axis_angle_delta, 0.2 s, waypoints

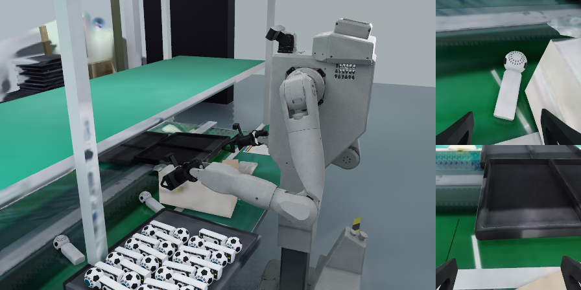R 451 -240 153, 94 -2 -34, -2 -100 0, 89. L 520 297 160, 81 -26 -52, -25 -96 10, 59. Camera -271 1679 903, 35 -87 -34, -93 -37 0

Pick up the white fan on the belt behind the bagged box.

right gripper: 8.9
left position: 2.5 0.2 -2.1; rotation: -0.16 0.58 -0.80 7.0; gripper: 6.0
